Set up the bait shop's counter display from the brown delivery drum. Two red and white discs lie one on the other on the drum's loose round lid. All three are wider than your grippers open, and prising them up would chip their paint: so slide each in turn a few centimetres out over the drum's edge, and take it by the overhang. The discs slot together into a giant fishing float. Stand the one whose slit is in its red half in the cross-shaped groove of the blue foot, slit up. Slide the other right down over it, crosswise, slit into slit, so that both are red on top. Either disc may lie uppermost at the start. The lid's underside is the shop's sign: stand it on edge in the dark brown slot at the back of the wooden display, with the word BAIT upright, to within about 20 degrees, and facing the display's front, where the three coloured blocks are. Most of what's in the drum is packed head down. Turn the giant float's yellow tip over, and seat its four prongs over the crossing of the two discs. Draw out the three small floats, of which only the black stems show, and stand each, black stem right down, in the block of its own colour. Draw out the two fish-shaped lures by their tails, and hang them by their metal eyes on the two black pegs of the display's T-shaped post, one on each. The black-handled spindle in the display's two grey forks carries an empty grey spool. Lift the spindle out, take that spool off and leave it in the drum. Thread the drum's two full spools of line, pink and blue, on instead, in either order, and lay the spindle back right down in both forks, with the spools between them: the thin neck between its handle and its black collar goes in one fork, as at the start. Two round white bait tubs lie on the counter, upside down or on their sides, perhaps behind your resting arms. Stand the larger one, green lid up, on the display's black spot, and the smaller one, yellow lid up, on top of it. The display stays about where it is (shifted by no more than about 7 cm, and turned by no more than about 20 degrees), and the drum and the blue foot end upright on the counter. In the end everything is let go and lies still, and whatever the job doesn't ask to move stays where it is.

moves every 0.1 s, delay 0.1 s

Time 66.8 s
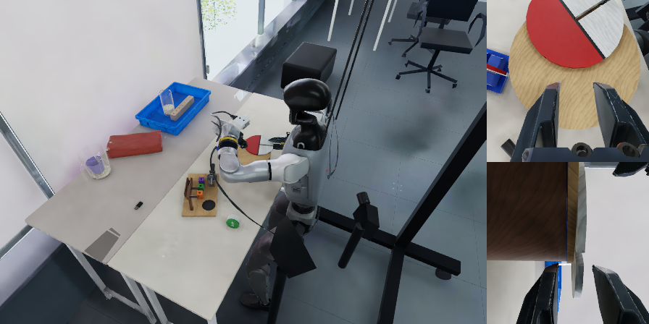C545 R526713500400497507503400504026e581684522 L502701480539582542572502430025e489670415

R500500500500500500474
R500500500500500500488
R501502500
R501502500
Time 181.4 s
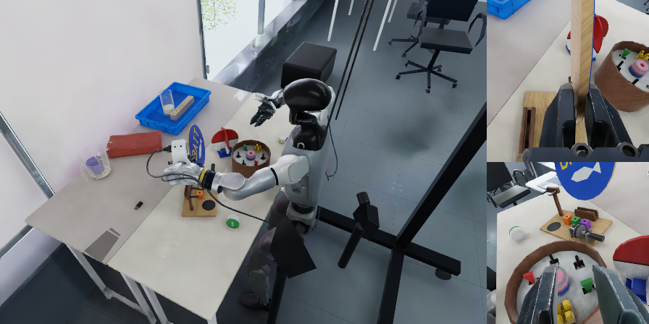C545 R510701504435540435440525576026e582671523 L451691449510554584599488496006e492670401

R509524517521500492500 L479511475479497512494
R510525518521501493500 L481514477480497511494
R509523517519501494500 L484514478482497509495
R507519515516501496500 L487513483486497507494
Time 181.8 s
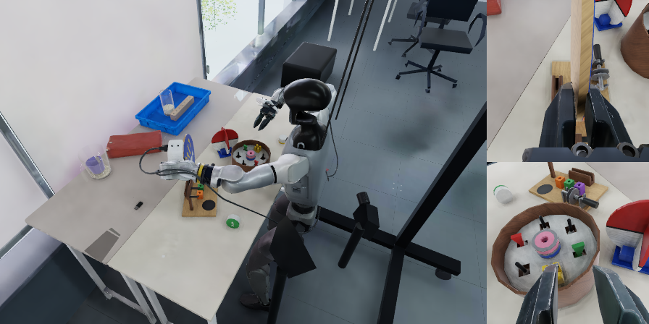C545 R514707508440556443439515578026e583670522 L446694444502569572600499498006e491668403

R506516514512502498500 L491511489491498505495
R505514513510503498500 L495509492495498503494
R504512512509503499500 L497508495497498501494
R503510511508503499500 L498507495497498500495
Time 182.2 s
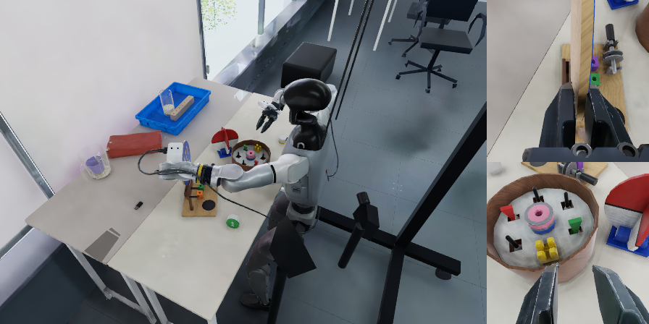C545 R517711510443564448438508578026e585670522 L445698441499573568600503498006e491668404

R503510511507503499500 L498506497
R503510511507503499500 L498507497
R503511511507503499500 L498508496
R502509510506503499500 L498506497
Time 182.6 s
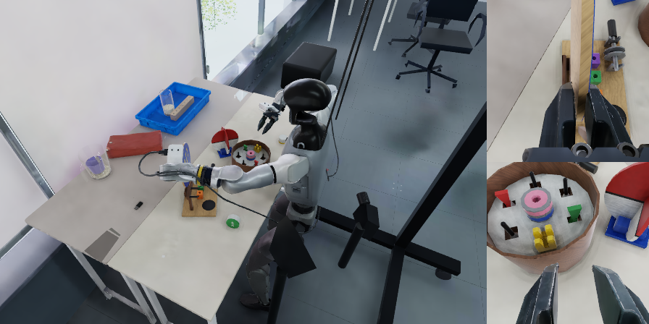C545 R519713512444568452438505579026e585670522 L445699441499574567600502499006e491669404

R500506508504503500500 L498503497
R500504507503503500500 L498501497
R499503507502503500500 L498501497
R499503507502504500500 L498501497
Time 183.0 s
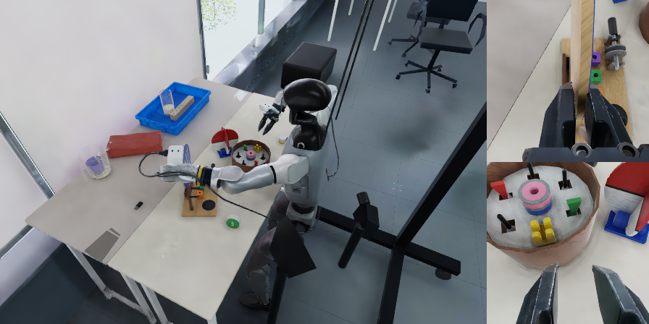C545 R519714512444568453438504578026e586670521 L445700441499574567600503498006e491669404

R499503507502504500500 L498501497
R499503507502504500500 L498501497
R500503507502503500500 L498501497
R500504507502503500500 L498501497
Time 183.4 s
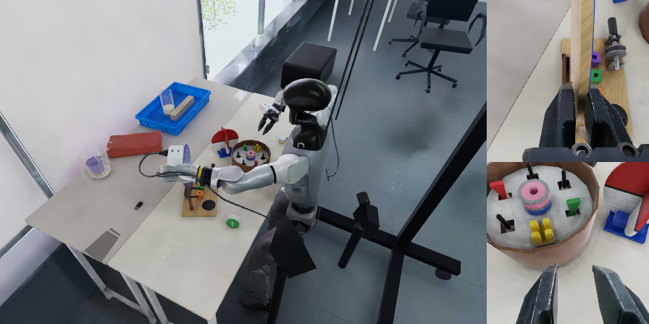C545 R519714512444569453438503579026e586670521 L445700441499574567600503498006e491669404

R500504507502503500500 L498501497
R499504507502503500500 L498501497
R499504507502503500500 L498500497
R499504507501503500500 L499500498
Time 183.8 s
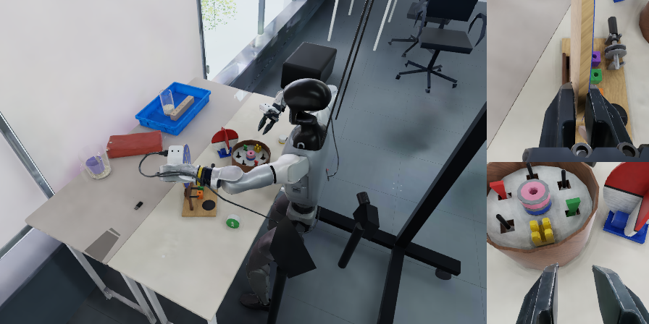C545 R519714512444568453438503579026e586670521 L445700441499574567600502498006e491669404

R499503507502503500500 L499500497
R499503507502503500500 L499500497
R499503507502503500500 L498500497
R499503507502503500500 L498501498
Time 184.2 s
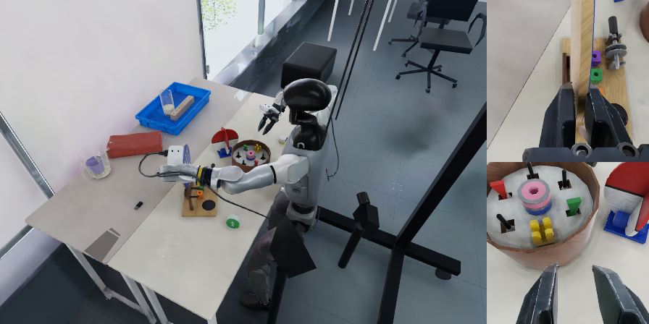C545 R519714512444568453438503579026e586670521 L445700441499574567600503498006e491669404

R499503507502503500500 L498501498
R499503507502503500500 L499500497
R499503507502503500500 L499500497
R499503507502503500500 L499500497
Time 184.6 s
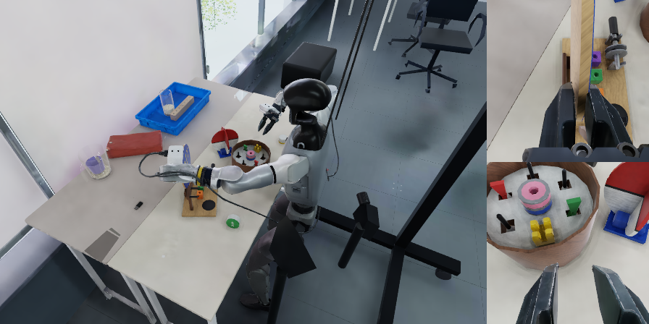C545 R519714512444568453438503579026e586670521 L445700441499574567600503499006e491669404

R499503507502503500500 L499500498
R500503505502503500500 L499500498
R500502503 L498500497
L498500497
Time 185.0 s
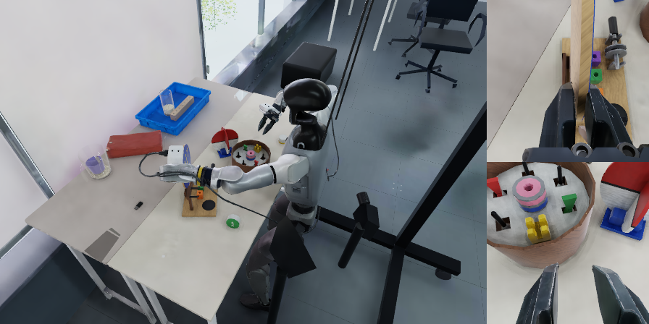C545 R519715514443569456440502580026e586670521 L445700441499574567600503498006e491669404

L498500497
L499500497
L499500497
L498500497
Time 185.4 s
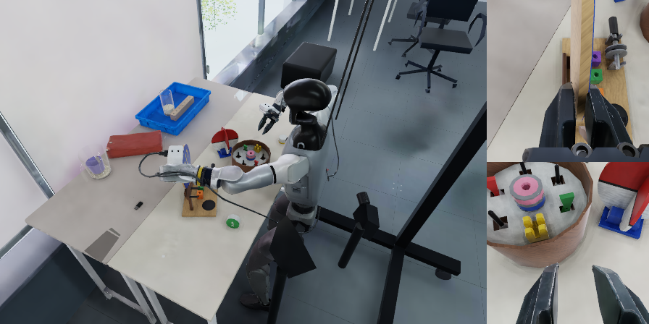C545 R519714514443569456441502580026e586670521 L445700441499574567600503499006e491669404

L499500498
L498500497
L498500497
L498500497
